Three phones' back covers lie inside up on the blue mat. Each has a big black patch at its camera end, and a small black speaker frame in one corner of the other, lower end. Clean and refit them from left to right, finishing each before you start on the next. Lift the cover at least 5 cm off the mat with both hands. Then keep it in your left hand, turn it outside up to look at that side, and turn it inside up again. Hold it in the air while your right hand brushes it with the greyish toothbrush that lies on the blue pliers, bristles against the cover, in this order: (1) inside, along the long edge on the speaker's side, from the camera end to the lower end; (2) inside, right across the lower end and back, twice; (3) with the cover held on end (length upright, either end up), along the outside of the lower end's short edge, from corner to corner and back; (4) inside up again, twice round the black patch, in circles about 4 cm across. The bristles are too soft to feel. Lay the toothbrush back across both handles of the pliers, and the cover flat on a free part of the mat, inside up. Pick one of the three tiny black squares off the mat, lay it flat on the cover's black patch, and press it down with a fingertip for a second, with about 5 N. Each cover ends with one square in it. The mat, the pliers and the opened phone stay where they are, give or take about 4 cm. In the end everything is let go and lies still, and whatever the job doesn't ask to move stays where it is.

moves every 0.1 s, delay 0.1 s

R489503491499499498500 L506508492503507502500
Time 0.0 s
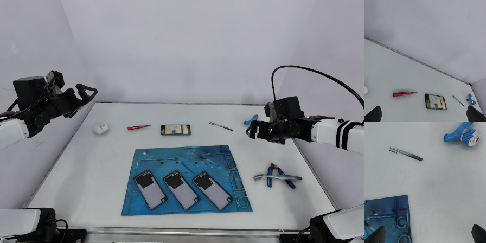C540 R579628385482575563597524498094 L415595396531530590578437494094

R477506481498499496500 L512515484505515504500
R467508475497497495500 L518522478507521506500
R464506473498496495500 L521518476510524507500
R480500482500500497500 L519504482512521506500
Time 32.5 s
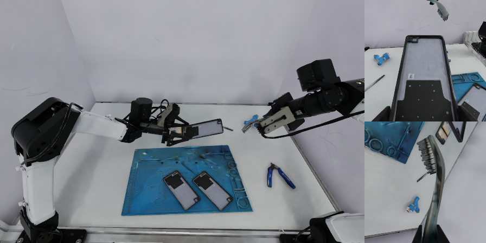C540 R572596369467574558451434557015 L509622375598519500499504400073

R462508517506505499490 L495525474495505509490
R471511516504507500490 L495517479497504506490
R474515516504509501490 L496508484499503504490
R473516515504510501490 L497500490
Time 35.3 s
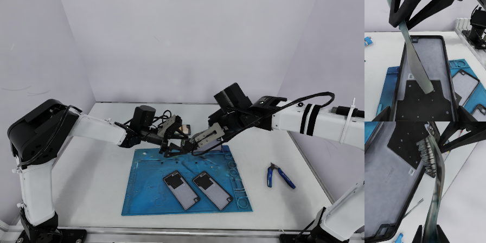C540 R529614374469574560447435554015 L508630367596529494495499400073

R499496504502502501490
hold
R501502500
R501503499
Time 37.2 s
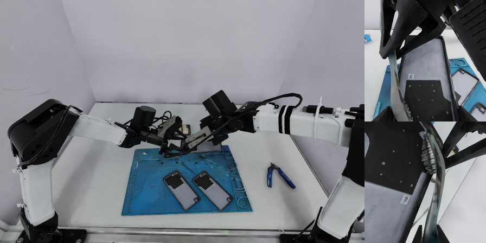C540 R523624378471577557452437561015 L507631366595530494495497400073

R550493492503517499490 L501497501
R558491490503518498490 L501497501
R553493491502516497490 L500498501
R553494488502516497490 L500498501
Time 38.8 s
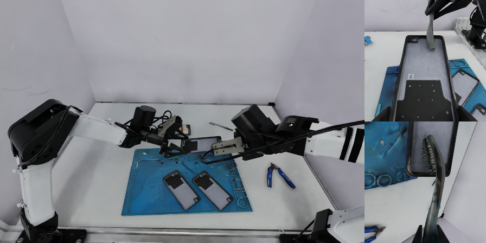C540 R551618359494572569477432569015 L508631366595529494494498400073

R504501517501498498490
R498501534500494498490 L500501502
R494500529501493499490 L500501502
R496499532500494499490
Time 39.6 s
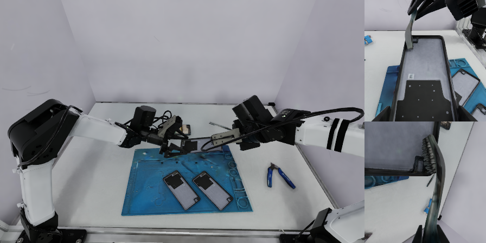C540 R552618372494572569478432570015 L508631367595530495495499400073

R513504462499506496490 L500499498
R515504465499506496490
R515505461499505497490
R513506460499503497490
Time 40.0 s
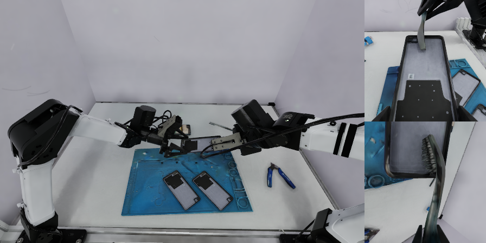C540 R552617365495572569477432570015 L508630367596529495495499400073

R511507462499502497490
R505504485500499497490
R503501514501498498490
R499502533502496498490
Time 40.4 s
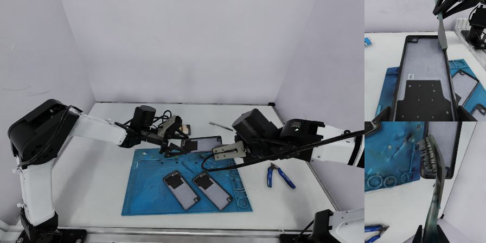C540 R551617357493572569477431569015 L508630366596529494494499400073

R496500529502495499490 L500502501
R497500531500494498490
R502500534497494496490
R504500533496495496490
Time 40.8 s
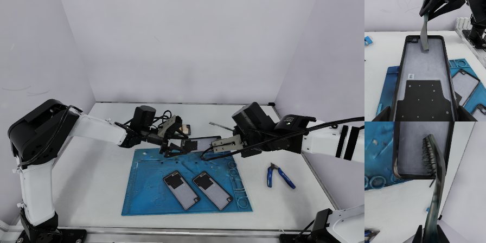C540 R551618366493572569476431569015 L508631367595529495495499400073

R509487523499497496490 L504494506501499496490
R511473509501498496490 L509488511502498492490
R511472502502499496490 L510487511502498491490
R513465507504499502490 L513482516503497488490
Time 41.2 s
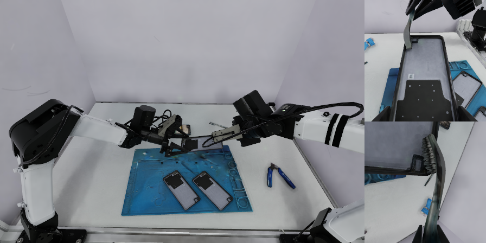C540 R553615374494573568475433569015 L509630368596527496496500400073

R516463512506498508490 L515477519503495486490
R517458516507497512490 L517473522504494484490
R517451519509494516490 L518472523504493482490
R513447521510491519490 L518473524503493482490
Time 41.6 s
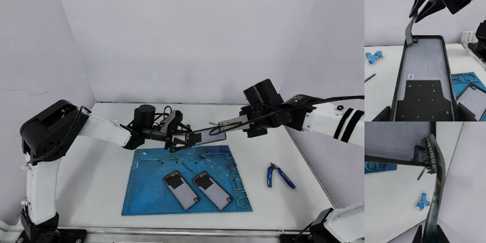C540 R558608378492571570480430568015 L512625372599515499499502400073

R511451520510489519490 L518475523503492483490
R511452522509489519490 L518475522502492482490
R510453522509488518490 L519473521502491481490
R508454522508488517490 L518473519502492481490
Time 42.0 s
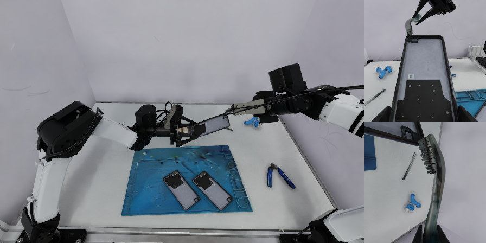C540 R566597385480565573491424564015 L517620379600500504504505400073

R505454524508487519490 L519473520501491480490
R501458526506486520490 L519472521501491479490
R496467520505487517490 L516476519500491482490
R492465519505485520490 L517476519499491480490
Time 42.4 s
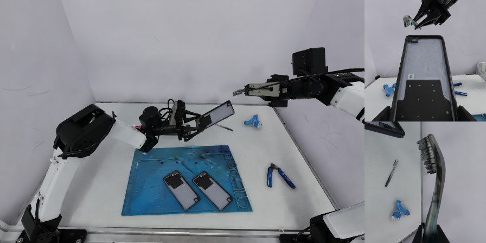C540 R572586394466556575502420560015 L523614384598483508509507401073

R488461518504484522490 L517476519499491479490
R485456521503484527490 L520471522499491475490
R482454522502485530490 L519472522498491473490
R478460519501488528490 L517472520497491473490
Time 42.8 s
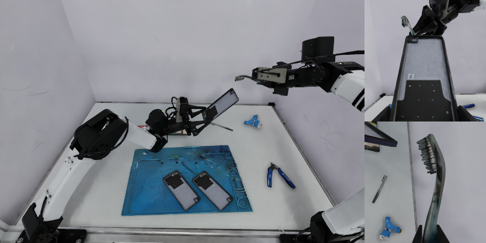C540 R571578402449547572511421560015 L530608389593464511515507401073

R477464518501491526490 L516472519496492473490
R477468513500493522490 L512475517495493475490
R479473508500494519490 L509478516494494478490
R479477503500494515490 L505485515493494482490
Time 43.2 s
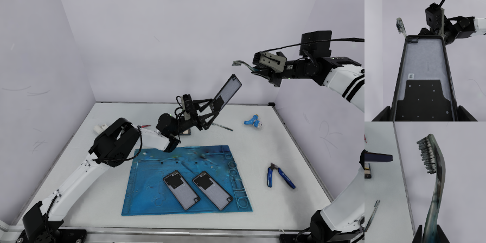C540 R567571409437536569525426562015 L536600393581443513520506402073

R481479501500495513490 L504489515492494486490
R484482499501495509490 L502494513493495490490
R486485499502495506490 L503496510494496492490
R488487499502496503490 L504497507495497494490
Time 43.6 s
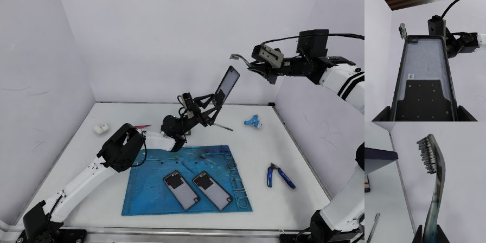C540 R563568411433531567531430564015 L537595395573433515523502403073

R488488499503496501490 L506497506496498493490
R487489499502496500490 L507497505496498494490
R488492498502497500490 L507498505495498494490
R492495498 L508504506493498497490
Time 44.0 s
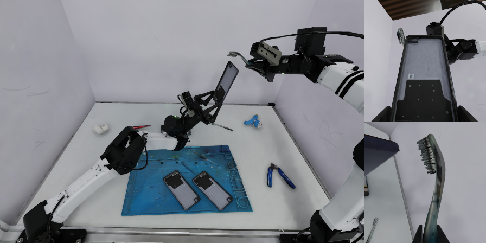C540 R561566411431529566531429563015 L537592394568427513523504403073

R495498497 L507506508493498499490
R497498498 L507507509492498500490
R498498498 L506508510492498501490
R498498498 L506509510492498501490
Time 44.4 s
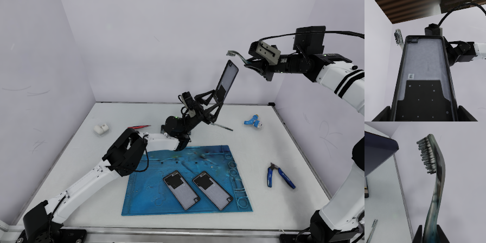C540 R560566411430529566530429563015 L537591394566426512523504403073

R497498498 L506509510492498501490
R498498498 L506508508493498501490
R498498498 L505507505495499501490
R499498499 L503504503
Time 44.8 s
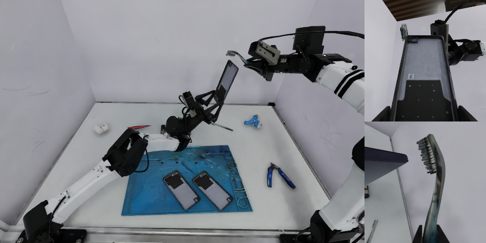C540 R559566411430529566530429563015 L538592396566427517525499403073

R499498499 L501502501
R499498499
R500498499 L498498499
L498497499
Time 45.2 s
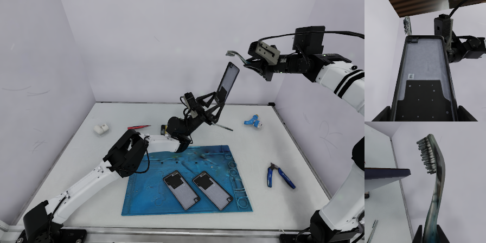C540 R559566411430529565530429563015 L539594396567428520525497403073

L498496499
L498496499
L498497499
L498498499
L499498499
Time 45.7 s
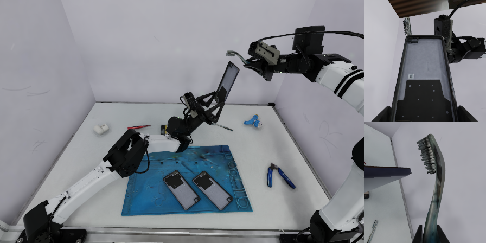C540 R559566411430529565530429563015 L539593396566428519525497403073

L499498499
R504503497501499500490 L499498499
R507507494503498500490
R505512494502498500490
R503517495500499500490
R502512497
R501508498
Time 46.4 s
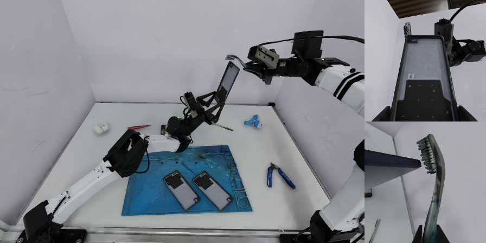C540 R559569410429529564529429564015 L539593396566428519525497403073

R504505487
R507503475
R510502463
R512498458502499500490
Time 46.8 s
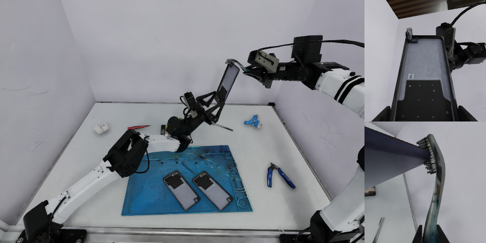C540 R560572407429530564529429565015 L539593396566427518524498403073

R512500457
R512505459
R509510473
R505512488497500500490
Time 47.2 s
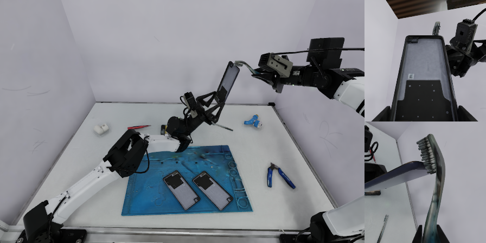C540 R563568394429527565529426561015 L539593396566427518524498403073

R499512512497500500490
R495514529496501500490
R492513540496501500490
R491509544
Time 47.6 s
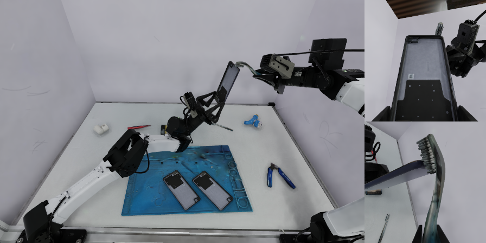C540 R563569396429528565528427562015 L539593396566427518524498403073

R491505541
R490502539
R493500527500501501490
R496501515499501502490
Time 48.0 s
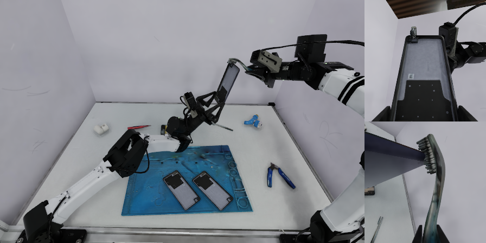C540 R560570408429529564528428563015 L539593396566427518524498403073

R505496501500500501490 L496503499500500504490
R513488494502500500490 L493505498501500508490
R521489492504499495490 L489514494500501516490
R528491490507499490490 L483505488503502520490
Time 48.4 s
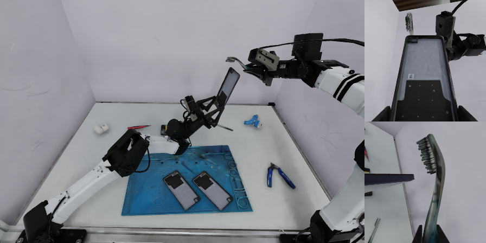C540 R560570410429529564527428563015 L540601396572434521524495403073

R529500485508499485490 L475491483506503521490
R524510480508499481490 L472483479508505520490
R514517472507498478490 L474490477507506521490
R508526468507499476490 L477505475505508524490
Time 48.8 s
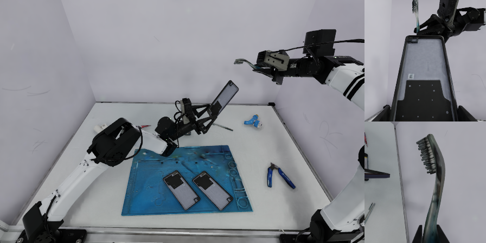C540 R568569408432533566517420557015 L533608393586453521523498403073

R501538466505502474490 L479517474503509526490
R494544467505504473490 L479522474501509527490
R492537476503504479490 L484513479502507520490
R492536478502505481490 L484508480502507517490
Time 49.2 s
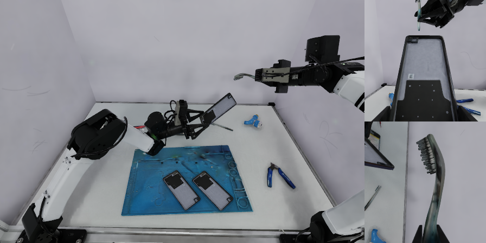C540 R567576397440542568498414551015 L526615387596475515516501401073

R495537481502506483490 L484507480502507515490
R493544477501507482490 L481513478501508517490
R486541475502506482490 L480512478500508517490
R484535477503507483490 L481510478501508516490
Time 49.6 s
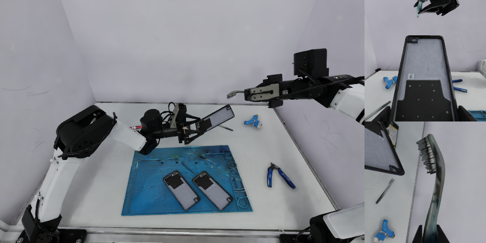C540 R562586389448551569484415551015 L522620382599491510510502401073

R484533480504508484490 L481511477500508516490
R493526488504508488490 L485508480500507512490
R492527489503509488490 L484510480499507512490
R490526490502510487490 L483511480499507512490
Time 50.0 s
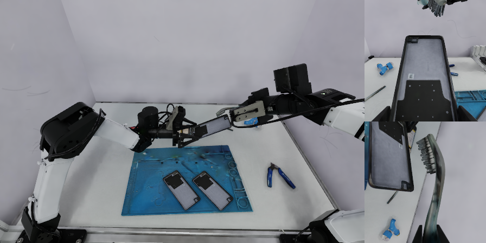C540 R553594380455556570472417549015 L518624378600505506506502400073

R483529485502510486490 L480513477498508513490
R485526487501508489490 L483507480499507510490
R487529489500510488490 L483504479500507509490
R486531491499512487490 L483503478500507508490
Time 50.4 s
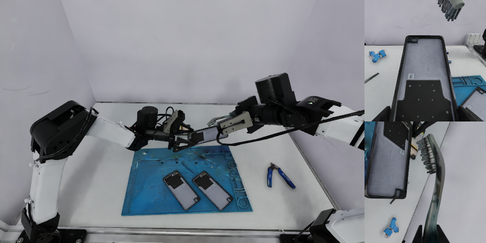C540 R545598374462558572462419546015 L514628375599516502502500400073

R481534489499512486490 L481504476499507509490
R485529490498510488490 L484500480499506506490
R492522495499511493490 L487498483499506505490
R496514500501511497490 L490498486499505503490
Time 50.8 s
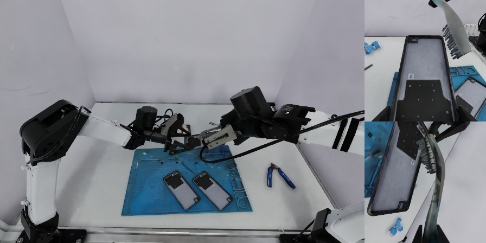C540 R536607368472564571453426548015 L511630371597524499499499400073

R494511501501510500490 L491498486499505503490
R491512499501507500490 L492496487500505501490
R491510500501506501490 L492493488500505500490
R494508502501506502490 L493491488501505500490
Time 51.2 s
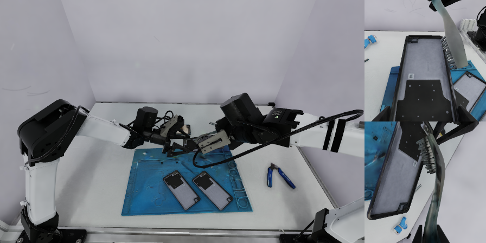C540 R534611367476565572453427551015 L510633370596528497498497400073

R494506503502506502490 L493491488500505500490
R494506503502506502490 L494490488501504499490
R494506502502505501490 L494489489501504499490
R494507502502505501490 L494489489501504499490
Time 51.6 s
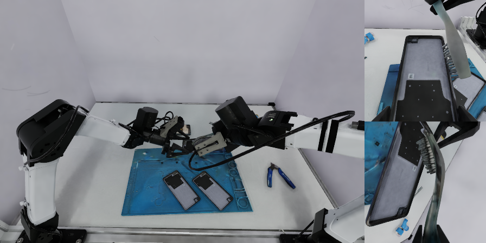C540 R532612366477566572454428551015 L509633369595530496497497400073

R496505503502505502490 L494490489500504499490
R498503504502505502490 L495490489500504498490
R500502505502505502490 L495490490501504498490
R501502505502505501490 L495490490501504498490
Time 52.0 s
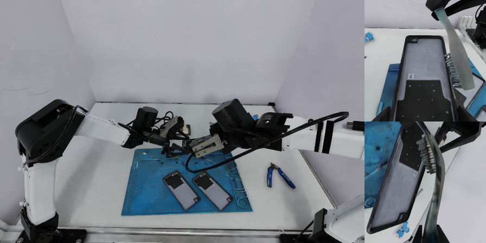C540 R530613366477565572454427551015 L509633369595530496497497400073

R502503505502505501490 L495490490501504498490
R502503505502505501490 L496490491500504498490
R501503504501504500490 L497492494500503498490
R501503502 L498498497
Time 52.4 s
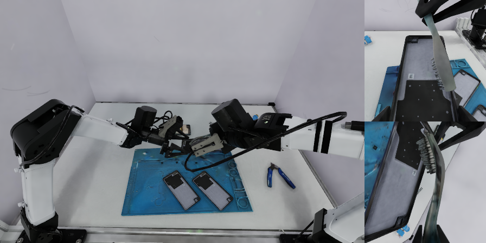C540 R530613367478564573456426551015 L508631367596529494494498400073

R501503501 L499502500
L499504501
L500503501
L501503501
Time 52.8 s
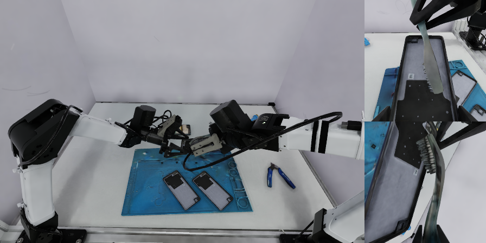C540 R530614367480564574457426552015 L508630366596528492493498400073

L501503501
L501503501
L501503501
L501503501
L501502501
L501502501
R496510497497495500490 L501502501
R492520494495491501490 L500502501
R497522496496492501490 L501502501
R503524498497494500490 L501502501
R512517505498496499490 L501502501
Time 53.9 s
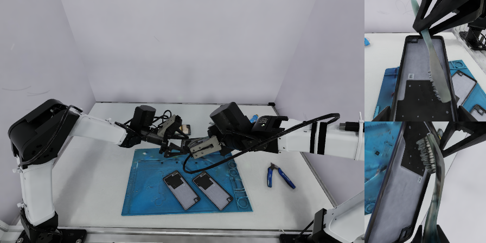C540 R529617366476566572456427552015 L508630366596528492493498400073

R516508510499496499490 L500502501
R510502519500496500490
R502500524501496500490
R491501522501497501490
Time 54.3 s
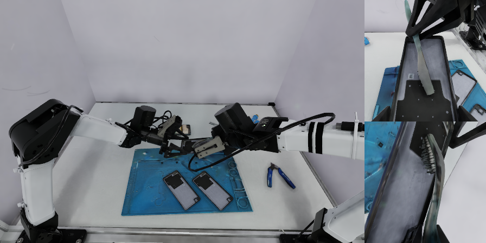C540 R533620370477567571456428553015 L508630366596528492493497400073

R481504521
R474504512500498501490
R473503505500499500490
R476502492 L501498500
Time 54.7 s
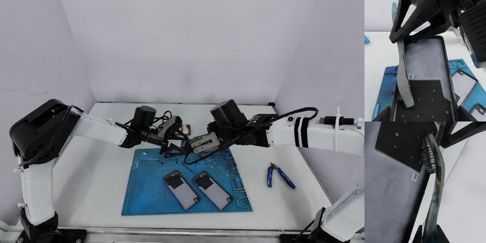C540 R529622376477567571456428553015 L508631366595529493493497400073

R479502484 L501498500
R490500475 L500498500
R500499473 L501498500
R512498474499502499490 L500498500
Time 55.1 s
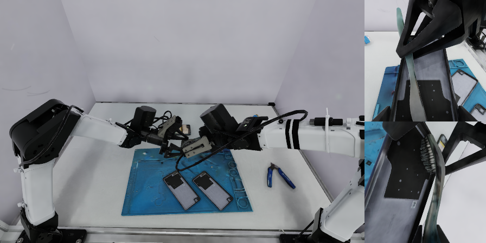C540 R522623372476566571454428552015 L508631366596529493493497400073

R518498472498499500490 L501498500
R527497480498498499490 L500498500
R532497489
R529497501499498499490
